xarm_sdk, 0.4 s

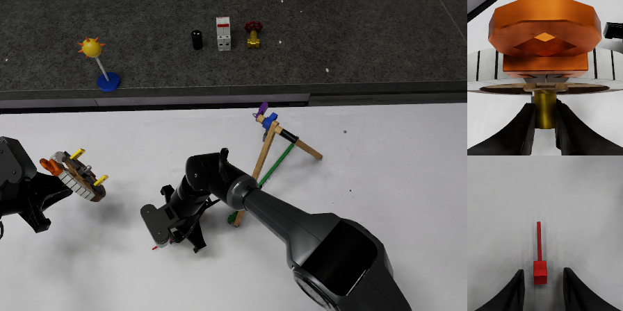R 279 105 19, -22 45 -87, 86 50 4, 27. L 339 284 160, 46 -55 -70, -78 -63 -3, 16. Camera 91 -23 710, 48 -2 -88, -5 -100 0
right.set_servo_cartesian([279.3, 105.2, 18.5, 177.2, -30.0, 121.5])
right.set_gripper_position(227)
left.set_servo_cartesian([339.2, 283.9, 160.1, -177.9, -45.7, -52.8])
left.set_gripper_position(133)

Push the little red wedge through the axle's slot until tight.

right.set_servo_cartesian([272.7, 108.6, 14.5, 178.7, -29.9, 122.3])
right.set_gripper_position(222)
left.set_servo_cartesian([339.2, 283.8, 160.2, -178.0, -45.7, -52.7])
left.set_gripper_position(0)
